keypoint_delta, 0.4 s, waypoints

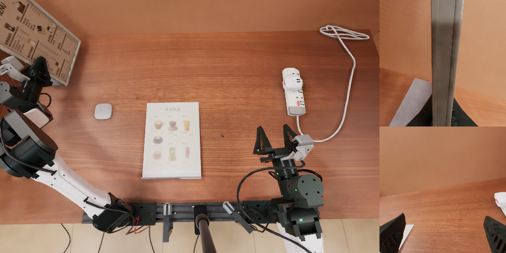R 239 585 176, -16 2 99, 96 23 15, 86. L -536 625 445, 8 0 100, 94 -35 -8, 9. Camera 777, -1 95 30, 100 1 0

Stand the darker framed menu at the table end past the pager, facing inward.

R500500500 L487518503470497503486491498
